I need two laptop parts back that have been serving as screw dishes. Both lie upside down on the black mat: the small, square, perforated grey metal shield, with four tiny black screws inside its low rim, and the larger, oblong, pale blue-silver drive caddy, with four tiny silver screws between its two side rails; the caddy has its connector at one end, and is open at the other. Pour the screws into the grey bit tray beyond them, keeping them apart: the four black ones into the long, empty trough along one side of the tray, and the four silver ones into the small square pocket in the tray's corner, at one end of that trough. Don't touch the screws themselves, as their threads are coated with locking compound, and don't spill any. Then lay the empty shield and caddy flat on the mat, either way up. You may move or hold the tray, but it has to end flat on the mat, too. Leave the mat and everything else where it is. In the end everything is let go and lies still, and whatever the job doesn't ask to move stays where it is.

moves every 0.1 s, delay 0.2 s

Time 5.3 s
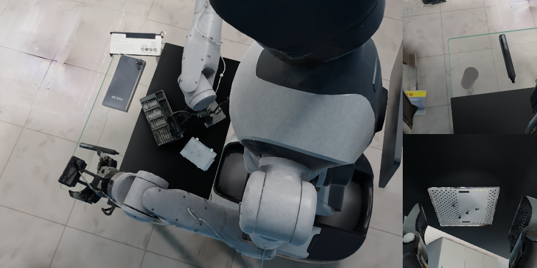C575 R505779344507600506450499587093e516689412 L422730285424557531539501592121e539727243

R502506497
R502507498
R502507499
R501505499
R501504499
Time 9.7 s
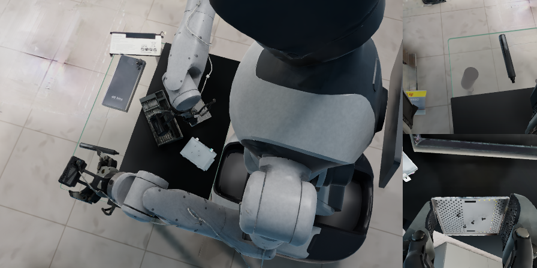C575 R489772340503600504455498589073e511685408 L422730285424557531539501592121e539727243

R462500491499502503500
R462500491499502503500
R462500490498502503500
R462500490498503503500
R474501492499502502500
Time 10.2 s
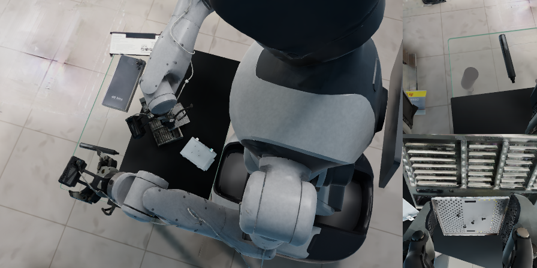C575 R468773336498600501458498591073e507684400 L422730285424557531539501592121e539727243

R482500492499501502500
R484500493498501503500
R489497495497500505500
R497496497497500507500
R501495499497500507500
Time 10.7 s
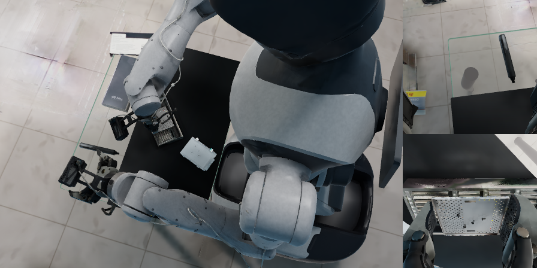C575 R460772334493600499460498592073e506684397 L422730285424557531539501592121e539727243

R502496500497500506500
R501496500497500507500
R502496500497500507500
R503496500496500506500
R502496501496500506500
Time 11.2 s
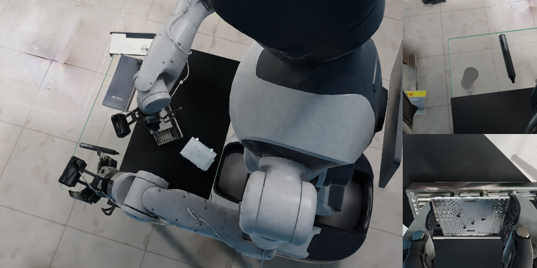C575 R460770334481598494460497592073e509685403 L422730285424557531539501592121e539727243

R502497501497500507500
R502496501497500507500
R504495501496500509500
R504494502495500512500
R506494501494500513500
